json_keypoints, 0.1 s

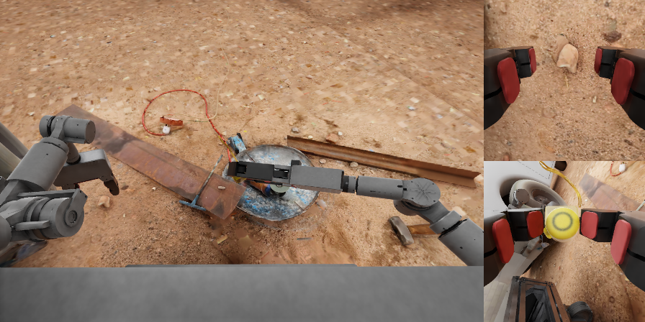R 515 14 388, 30 92 -26, 39 -36 -85, 32. L 609 607 77, 7 22 -97, 38 -91 -18, 106. Base. Camera 139 0 951, 59 0 -80, 0 -100 0
{"right": {"points": [479.7, -96.1, 419.2, 505.2, 23.7, 410.3, 525.6, 4.9, 366.5]}, "left": {"points": [600.2, 580.9, 193.2, 633.0, 550.2, 65.3, 585.3, 664.6, 87.7]}, "base": [0.0, 0.0, 0.000]}

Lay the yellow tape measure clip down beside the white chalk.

{"right": {"points": [499.7, -67.0, 384.5, 514.7, 48.1, 347.4, 540.4, 28.2, 320.4]}, "left": {"points": [600.2, 580.8, 193.2, 633.0, 550.1, 65.3, 585.3, 664.5, 87.7]}}
